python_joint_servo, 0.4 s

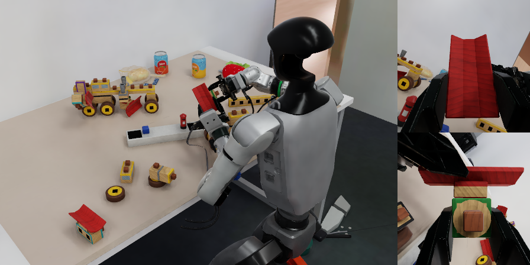R joints -56 -42 36 29 19 -44 57, 331 -7 157, 12 97 -19, 59 9 80, 31. L joints -24 28 -58 -7 -35 -49 30, 301 25 160, 84 -26 47, -49 -74 46, 44. Camera -525 738 754, 65 -54 -54, -64 -77 -1
right.servo_j([-0.985, -0.732, 0.630, 0.509, 0.333, -0.770, 0.989])
right.gripper.move(0.031)
left.servo_j([-0.419, 0.482, -1.016, -0.123, -0.619, -0.858, 0.523])
left.gripper.move(0.044)

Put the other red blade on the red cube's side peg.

right.servo_j([-0.986, -0.724, 0.626, 0.519, 0.333, -0.782, 0.994])
right.gripper.move(0.017)
left.servo_j([-0.422, 0.481, -1.022, -0.110, -0.620, -0.872, 0.515])
left.gripper.move(0.059)
